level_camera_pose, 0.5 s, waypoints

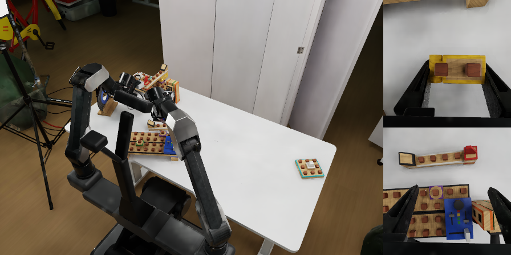R -101 884 974, 9 77 63, 99 0 -14, 93. L -270 997 1213, 39 78 49, 79 0 -62, 63. Camera 1042, 0 69 72, 100 0 0
R475721494509577563599500486093 L432749553539578549579500438063

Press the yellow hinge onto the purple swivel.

R504717500524576560592501461094 L453740531556578530547500412022
